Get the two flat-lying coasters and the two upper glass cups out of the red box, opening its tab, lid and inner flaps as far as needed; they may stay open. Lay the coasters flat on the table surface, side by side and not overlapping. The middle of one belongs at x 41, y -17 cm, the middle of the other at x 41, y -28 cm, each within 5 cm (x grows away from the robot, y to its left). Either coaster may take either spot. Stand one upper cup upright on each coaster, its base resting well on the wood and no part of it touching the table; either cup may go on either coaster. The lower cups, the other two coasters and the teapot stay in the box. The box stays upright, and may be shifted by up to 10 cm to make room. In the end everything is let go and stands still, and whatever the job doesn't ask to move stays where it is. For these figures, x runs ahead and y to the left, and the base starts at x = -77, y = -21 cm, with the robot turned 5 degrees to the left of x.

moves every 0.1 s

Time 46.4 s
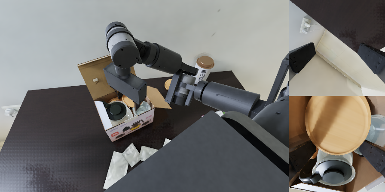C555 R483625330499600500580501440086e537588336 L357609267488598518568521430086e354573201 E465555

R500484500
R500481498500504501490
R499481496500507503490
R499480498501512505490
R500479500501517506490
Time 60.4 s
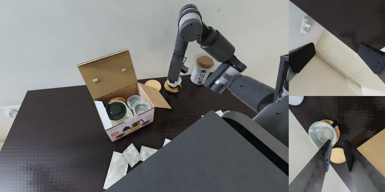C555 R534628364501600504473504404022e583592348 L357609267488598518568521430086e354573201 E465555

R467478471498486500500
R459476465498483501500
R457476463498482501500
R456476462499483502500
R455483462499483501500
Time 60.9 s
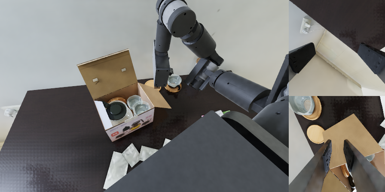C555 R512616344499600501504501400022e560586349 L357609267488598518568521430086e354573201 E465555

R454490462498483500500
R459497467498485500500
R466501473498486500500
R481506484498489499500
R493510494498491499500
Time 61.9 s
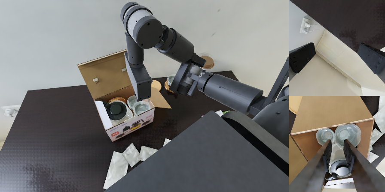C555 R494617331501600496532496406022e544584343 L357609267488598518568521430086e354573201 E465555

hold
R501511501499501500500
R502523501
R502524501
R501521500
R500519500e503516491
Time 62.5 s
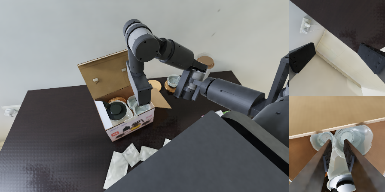C555 R495628331501600495532495405022e548590342 L357609267488598518568521430086e354573201 E465555

R501517500e502517490
R500509500500501500493
R500502500500501500493
R500500500500500500489
R500499500500500500489
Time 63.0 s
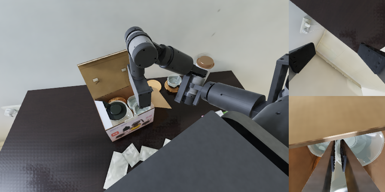C555 R495631331501600495531495405007e548593339 L357609267488598518568521430086e354573201 E465555

R500499500500500500494
R500500500500500500494
R500500500500500500495
R500499500500500500495
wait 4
R500485500
R500471500500502501495
R499470500503509503495
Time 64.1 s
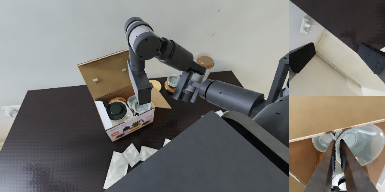C555 R495626331501600495529495405006e546591340 L357609267488598518568521430086e354573201 E465555

R499475500505515505495
R499475501505519507495
R500473502505522508495
R503474506504523507495
R506476509502524507495
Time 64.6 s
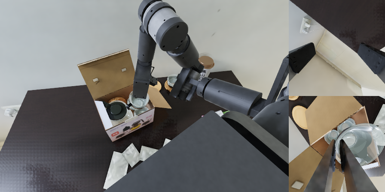C555 R496612332489599506491505401006e543588340 L357609267488598518568521430086e355573201 E465555

R512481518496524506495e514491514
R518485525492523505495e526491520
R527494533491524503495
R533501538490524500495
R535509539493523497495
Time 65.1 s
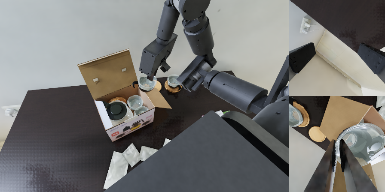C555 R509606349483599499445490417006e557587348 L357609267488598518568521430086e354573201 E465555

R535515539495521496495e543499512
R526520541496522496495e540497510
R518523544498524496495
R509526538499522497495
R503529532499520497495
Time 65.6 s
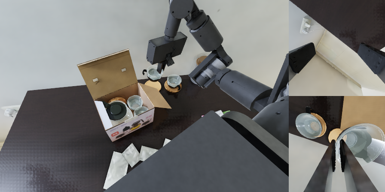C555 R519617368489599499417491445006e571587351 L357609267488598518568521430086e354573201 E465555

R501527520499514497495
R501525510499508498495
R501525505499505498495
R501526502499503498495
R500525500500502499495e498515491
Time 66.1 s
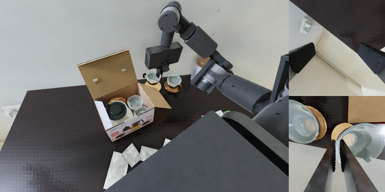C555 R519633375493600499409494460006e572592348 L357609267488598518568521430086e354573201 E465555

R500524500500502499495e497515490
R500514499
R500503499
hold
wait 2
R499504502
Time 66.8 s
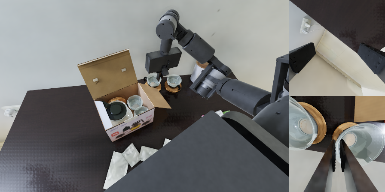C555 R520638375494600499408494461006e572596346 L357609267488598518568521430086e354573201 E465555

R498508503
R498508502
R500507501
R500503500500500499517
R500500499500500499517
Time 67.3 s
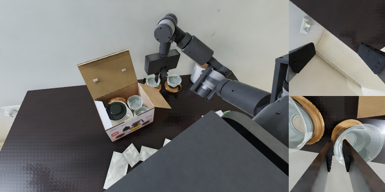C555 R519642376495600499408495461019e572597345 L357609267488598518568521430086e354573201 E465555

R500500500500500500505
hold
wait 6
R500486500
R500473500
R505475498501500501500
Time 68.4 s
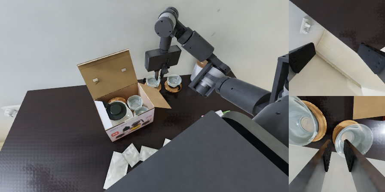C555 R519637376495600499408495462022e571595347 L357609267488598518568521430086e354573201 E465555

R509480495502500502500
R523477488504500503540
R537473482506500504540
R535476484504500503524
R527479487502500501508
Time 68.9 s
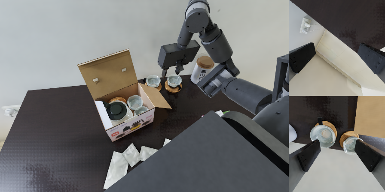C555 R533622368489599506408492461068e581597346 L357609267488598518568521430086e354573201 E465555

R514488493
R503497499
hold
hold
hold
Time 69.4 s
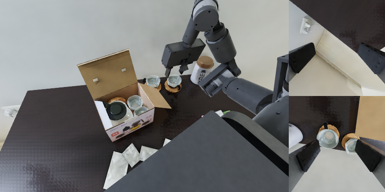C555 R535621367489599507409493460069e582597346 L357609267488598518568521430086e354573201 E465555

hold
hold
hold
hold
hold
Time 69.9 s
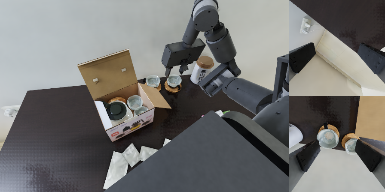C555 R535621367489599507409493460069e582597346 L357609267488598518568521430086e354573201 E465555

hold
hold
hold
hold
hold
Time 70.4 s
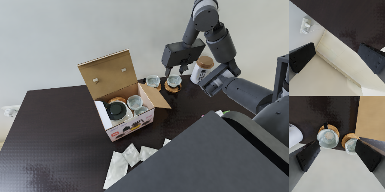C555 R535621367489599507409493460069e582597346 L357609267488598518568521430086e354573201 E465555

done
